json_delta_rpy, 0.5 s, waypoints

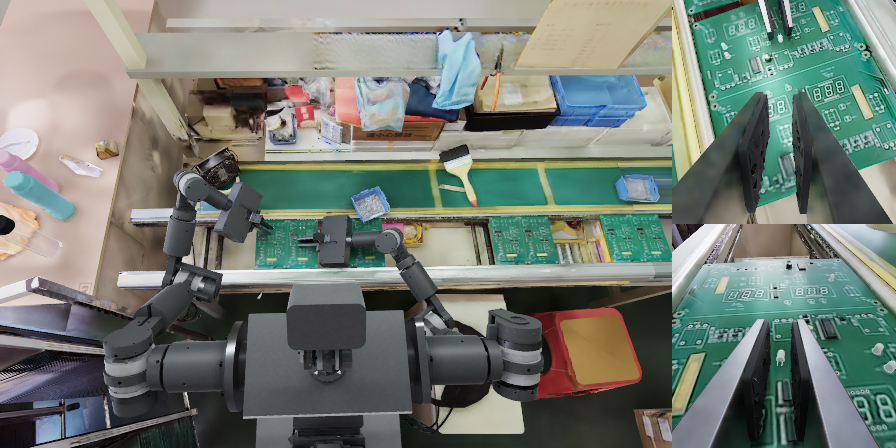R 377 74 124, 10 91 -40, 99 -11 0, 10. L 406 181 176, -16 -59 -79, -94 33 -5, 11. Camera -28 -3 1302, 37 -3 -93, -2 -100 2

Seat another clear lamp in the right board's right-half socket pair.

{"right": {"position": {"x": 7.7, "y": -14.8, "z": 28.5}, "rotation": {"roll": -9.1, "pitch": -20.1, "yaw": 10.5}, "grip": 0.09}, "left": {"position": {"x": -3.9, "y": -12.7, "z": 0.3}, "rotation": {"roll": -4.8, "pitch": 1.5, "yaw": 2.7}, "grip": 0.12}}
